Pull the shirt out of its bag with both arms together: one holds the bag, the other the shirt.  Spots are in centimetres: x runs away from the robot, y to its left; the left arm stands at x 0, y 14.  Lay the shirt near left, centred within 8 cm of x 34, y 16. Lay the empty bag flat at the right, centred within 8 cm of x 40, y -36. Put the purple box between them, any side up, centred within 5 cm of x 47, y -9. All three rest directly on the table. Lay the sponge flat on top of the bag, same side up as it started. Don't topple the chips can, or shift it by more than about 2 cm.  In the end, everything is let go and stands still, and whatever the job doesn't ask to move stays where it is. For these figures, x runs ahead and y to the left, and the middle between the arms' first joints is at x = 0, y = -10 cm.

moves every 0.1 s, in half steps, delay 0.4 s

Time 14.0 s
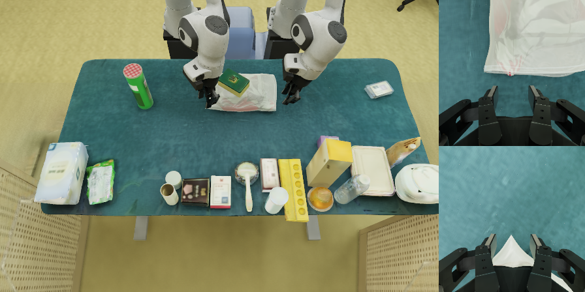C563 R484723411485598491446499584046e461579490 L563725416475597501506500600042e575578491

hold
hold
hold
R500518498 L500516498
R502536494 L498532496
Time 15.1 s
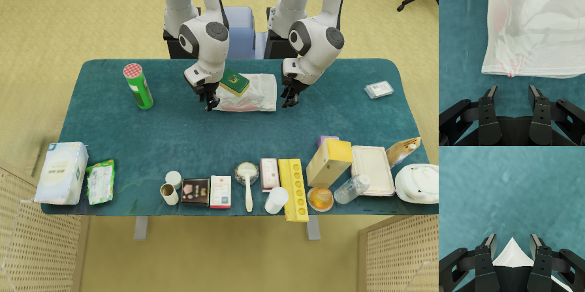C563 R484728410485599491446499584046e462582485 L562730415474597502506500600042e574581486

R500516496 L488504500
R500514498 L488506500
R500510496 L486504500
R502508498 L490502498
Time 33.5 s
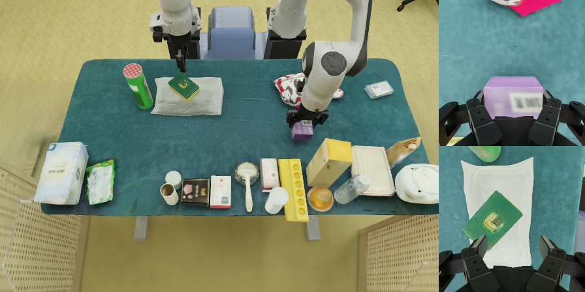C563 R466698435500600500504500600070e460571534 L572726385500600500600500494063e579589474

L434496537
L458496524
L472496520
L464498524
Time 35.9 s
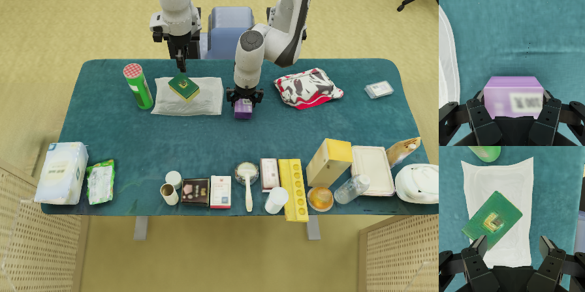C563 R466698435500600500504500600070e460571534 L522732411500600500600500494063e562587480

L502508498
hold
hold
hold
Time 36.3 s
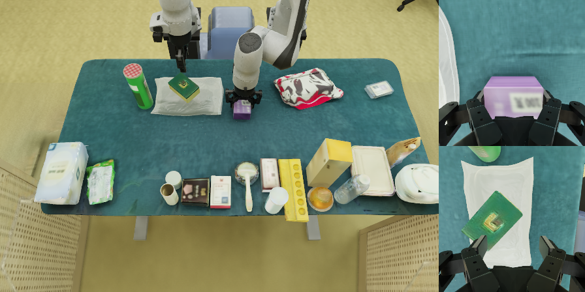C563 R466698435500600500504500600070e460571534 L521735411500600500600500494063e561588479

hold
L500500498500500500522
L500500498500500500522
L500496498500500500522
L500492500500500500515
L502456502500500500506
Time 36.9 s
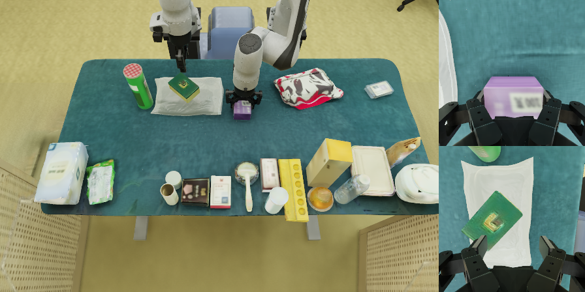C563 R466698435500600500504500600070e460571534 L521735411500600500600500495064e561588478

L502422504
L502392506
L502392506
L502442506
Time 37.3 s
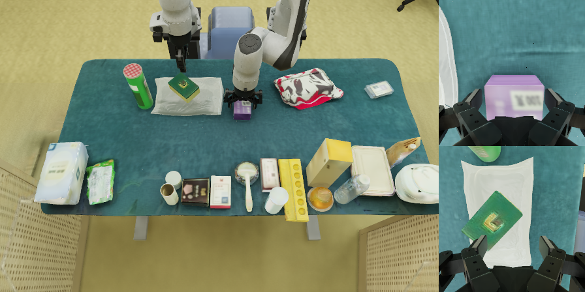C563 R466698435500600500504500600070e460571534 L521733410500600500600500495085e562586481

L504486506
L502512504
hold
L500494500
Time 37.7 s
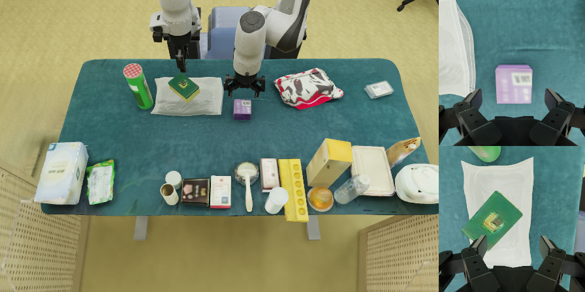C563 R466698435500600500504500600070e460571534 L521712410500600500600500495085e565580491

L502496504
hold
hold
hold
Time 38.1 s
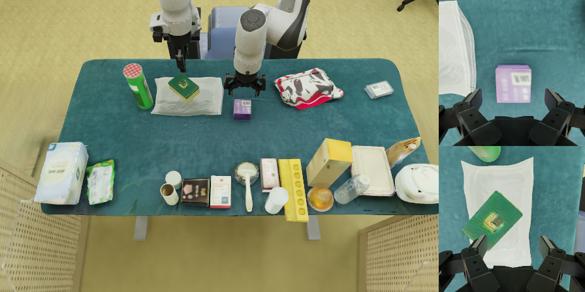C563 R466698435500600500504500600070e460571534 L521714411500600500600500495085e566579491

hold
hold
hold
hold
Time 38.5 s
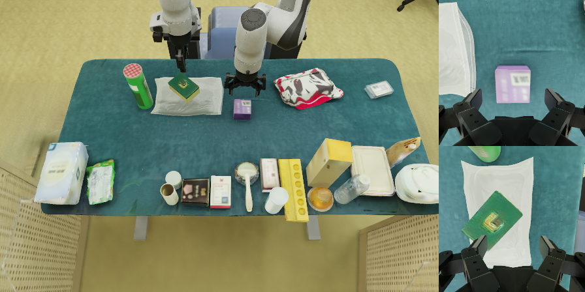C563 R466698435500600500504500600070e460571534 L521714411500600500600500495085e566579492

hold
hold
hold
hold
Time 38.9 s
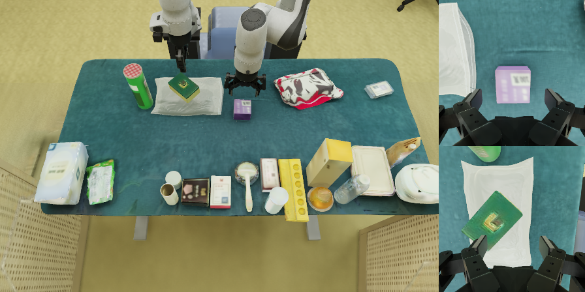C563 R466698435500600500504500600070e460571534 L521714411500600500600500495085e566579492

hold
hold
hold
hold
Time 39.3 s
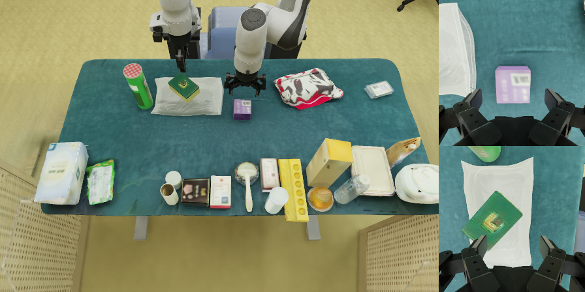C563 R466698435500600500504500600070e460571534 L521714411500600500600500495085e566579492

hold
hold
hold
hold
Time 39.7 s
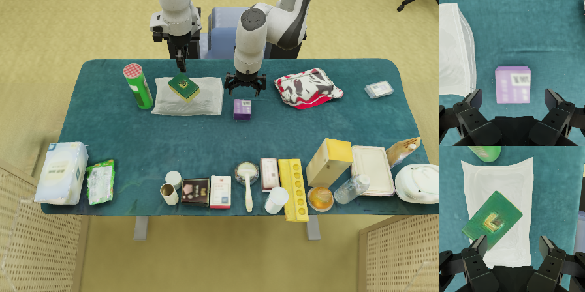C563 R466698435500600500504500600070e460571534 L521714411500600500600500495085e566579492

done
